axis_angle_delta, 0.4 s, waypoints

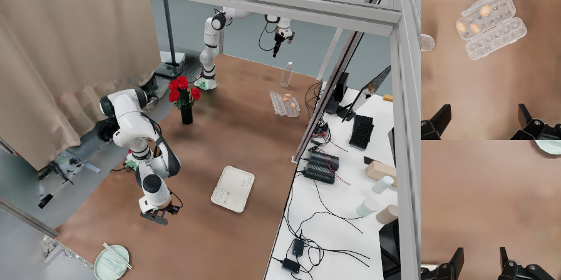R 451 -844 300, -5 10 -99, -99 -13 3, 52. L 572 537 488, -2 2 -100, 5 -100 -2, 88. Camera 842 -1157 1378, -29 58 -76, 90 44 0

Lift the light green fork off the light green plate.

right position: -7.6 -9.8 -4.2; rotation: 0.09 -0.07 -0.99 37.0; gripper: 3.3
